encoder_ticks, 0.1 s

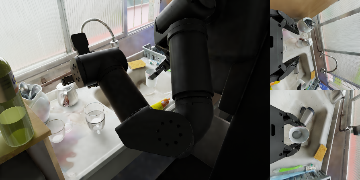R joints 8 -28 18 -122 -37 58 -18, 399 -147 153, 60 22 -77, 34 -94 0, 65. L joints 41 37 42 -147 56 53 -2, 379 334 366, 80 -21 -57, -25 -97 2, 95. Camera -278 683 817, 57 -58 -58, -71 -70 0
2138,1734,2256,657,1631,2707,1839,65,2519,2464,2530,373,2689,2657,2027,95

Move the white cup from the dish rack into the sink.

2094,1748,2330,758,1683,2642,1873,24,2519,2464,2530,373,2689,2657,2027,95
